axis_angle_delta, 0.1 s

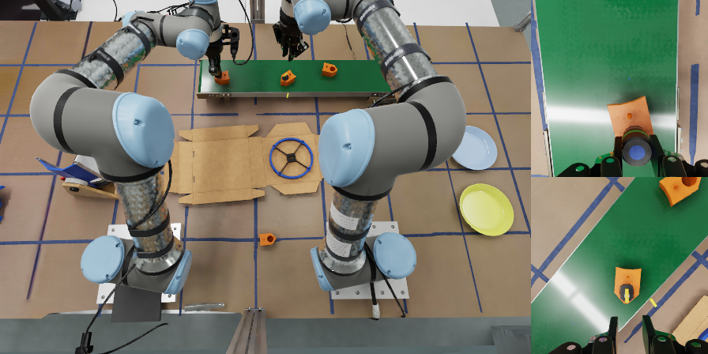R 647 -122 223, 0 0 -100, -74 -67 0, 24. L 656 127 130, 0 -1 -100, -100 1 0, 27. Camera -30 -29 987, 31 -1 -95, -1 -100 1

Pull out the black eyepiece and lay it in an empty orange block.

right position: 0.0 0.0 0.0; rotation: 0.06 -1.00 -0.04 0.1
left position: 0.1 0.0 -0.9; rotation: 0.83 0.56 0.05 0.4; gripper: 0.0
